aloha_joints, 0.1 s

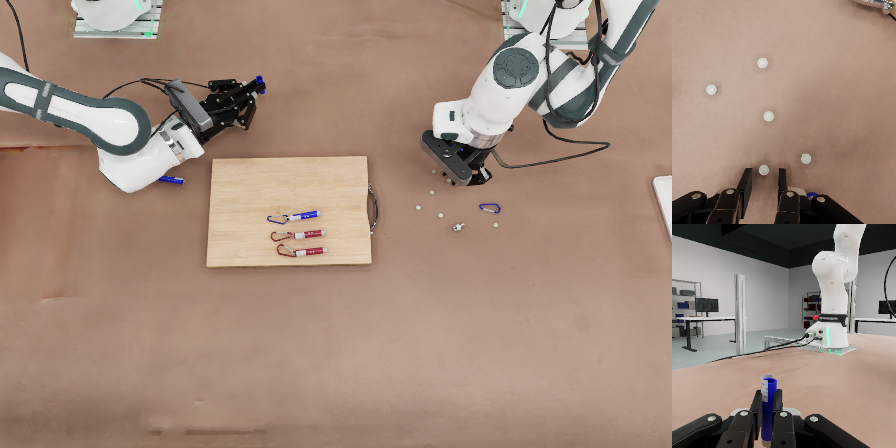R joints -47 78 58 -131 14 127 -132, 254 -146 88, -64 77 0, 77 64 -1, 13. L joints -6 20 -21 -143 19 166 5, 420 272 13, 7 -8 -99, -77 -64 0, 25. Camera 872 23 1030, -32 0 -95, -1 100 0
[-0.110, 0.345, -0.361, -2.497, 0.340, 2.890, 0.080, 0.29, -0.820, 1.353, 1.012, -2.281, 0.252, 2.214, -2.297, 0.14]

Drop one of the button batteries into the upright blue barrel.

[-0.111, 0.344, -0.360, -2.499, 0.340, 2.880, 0.080, 0.00, -0.820, 1.353, 1.012, -2.281, 0.252, 2.214, -2.297, 0.00]
